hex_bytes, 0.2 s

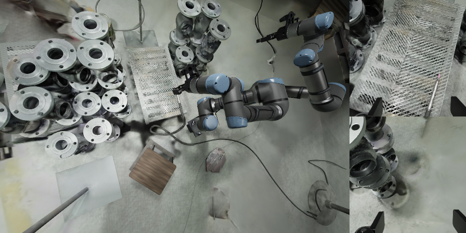R 785 578 701, -23 88 41, 88 1 48, 88. L 173 623 295, -24 90 35, 81 -2 58, 88. Camera 1172, 22 96 17, 97 -22 0

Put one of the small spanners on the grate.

8008008008008008000016525B68168687C5706000
